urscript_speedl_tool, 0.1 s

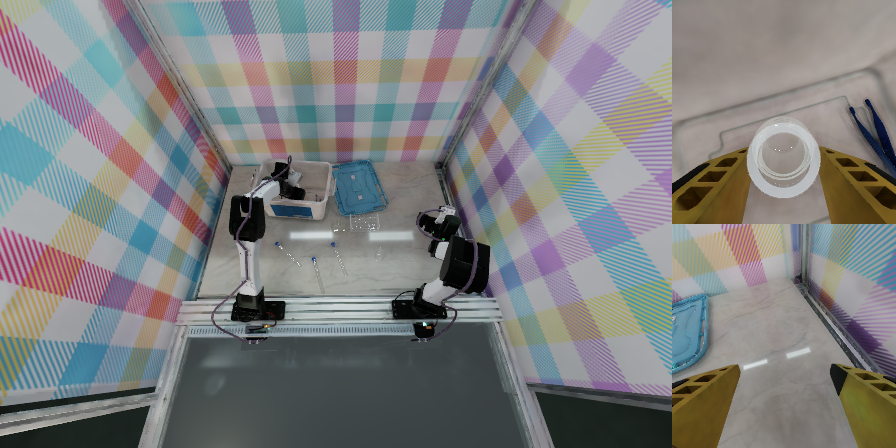R 412 877 542, 15 45 88, 97 13 -22, 93. L -211 924 716, 22 86 46, 92 -2 -39, 56. Camera 963, -1 86 51, 100 2 0

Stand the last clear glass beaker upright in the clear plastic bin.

speedl(in_tool([0.000, 0.000, 0.000, 0.00, 0.00, 0.00]), a=5) # right
rq_move(0) # right
speedl(in_tool([0.013, 0.022, -0.052, 0.03, -0.05, 0.04]), a=5) # left
rq_move(100) # left
